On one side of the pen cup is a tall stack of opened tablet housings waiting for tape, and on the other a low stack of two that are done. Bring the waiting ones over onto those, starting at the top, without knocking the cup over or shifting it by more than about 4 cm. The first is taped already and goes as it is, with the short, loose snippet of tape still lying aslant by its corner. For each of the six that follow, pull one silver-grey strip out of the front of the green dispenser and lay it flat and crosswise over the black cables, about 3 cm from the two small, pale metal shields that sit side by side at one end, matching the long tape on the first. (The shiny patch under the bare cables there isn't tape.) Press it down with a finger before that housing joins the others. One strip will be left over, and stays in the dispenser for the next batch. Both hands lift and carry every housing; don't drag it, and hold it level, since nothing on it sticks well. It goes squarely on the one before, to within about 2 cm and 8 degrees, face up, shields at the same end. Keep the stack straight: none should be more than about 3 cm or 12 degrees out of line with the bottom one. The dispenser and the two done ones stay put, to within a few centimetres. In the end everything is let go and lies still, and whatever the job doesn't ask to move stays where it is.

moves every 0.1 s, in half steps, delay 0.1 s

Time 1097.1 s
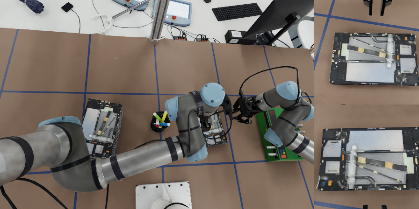C567 R635722325475597495480500598024 L587708316525597505520500402088

L506500498
L504500498
hold
hold
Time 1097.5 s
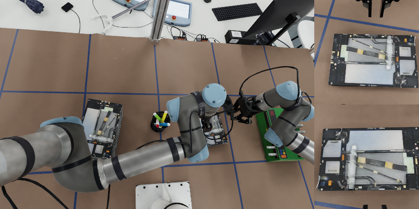C567 R635722325475597495480500598024 L588708316525597505520500402088

hold
hold
R500506500500500500475 L500510500
R500512500500500500475 L500524500
R498518500500500500475 L500536500
